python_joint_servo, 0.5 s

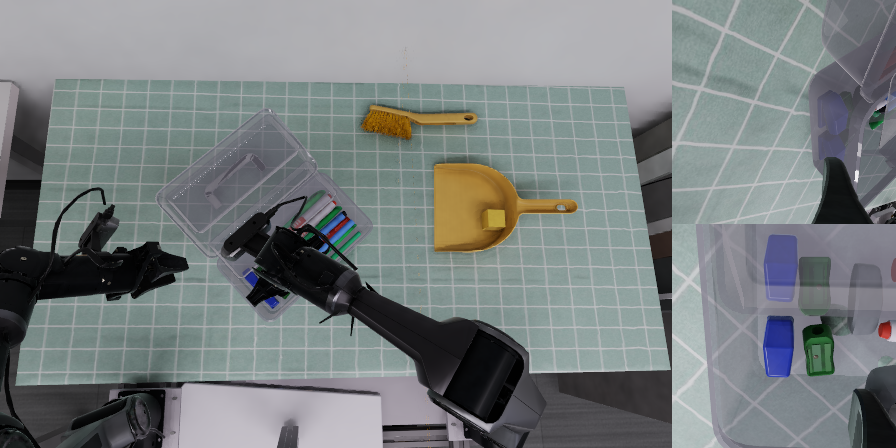R joints 57 115 -92 0 68 15, 227 48 96, 1 2 -100, 68 -74 -1, 21. L joints 20 82 -39 -46 66 18, 232 231 120, 13 -66 -74, 43 -64 64, 34. Camera 147 12 868, 21 -6 -98, -1 -100 6
right.servo_j([0.998, 2.011, -1.602, -0.006, 1.184, 0.262])
right.gripper.move(0.021)
left.servo_j([0.350, 1.438, -0.680, -0.808, 1.152, 0.321])
left.gripper.move(0.034)

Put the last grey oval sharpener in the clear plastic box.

right.servo_j([1.001, 2.009, -1.608, -0.017, 1.187, 0.278])
right.gripper.move(0.000)
left.servo_j([0.597, 1.624, -0.615, -1.128, 1.187, 1.058])
left.gripper.move(0.035)
